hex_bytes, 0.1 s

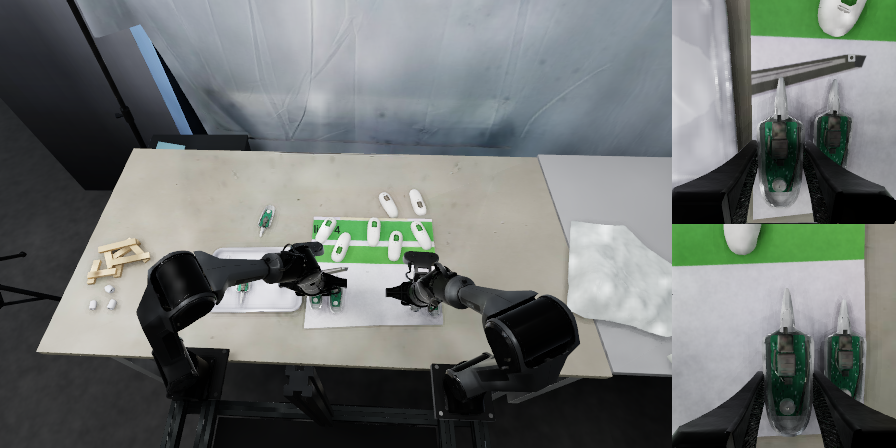R 187 889 369, -1 96 29, 100 2 -3, 36. L -64 891 389, 5 98 17, 100 -5 -4, 37. Camera 931, -1 83 55, 100 1 0

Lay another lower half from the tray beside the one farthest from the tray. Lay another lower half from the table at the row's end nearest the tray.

7EE8018277F47CC809B077FD7EB83181D7EC7FFB03
